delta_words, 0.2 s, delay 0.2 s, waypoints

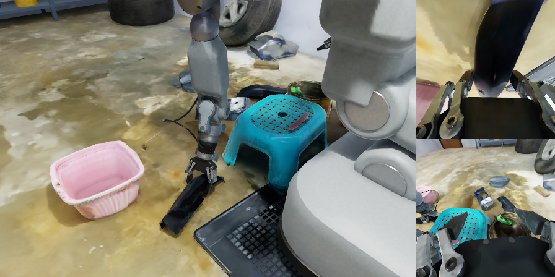R 423 390 1125, -71 57 42, 52 2 85, 101. L -34 760 731, -18 91 -36, 88 -1 -47, 67. Camera 778, 0 59 81, 100 0 0

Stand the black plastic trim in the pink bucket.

L left 30 up 60 away 10 tipaway 0 close 41
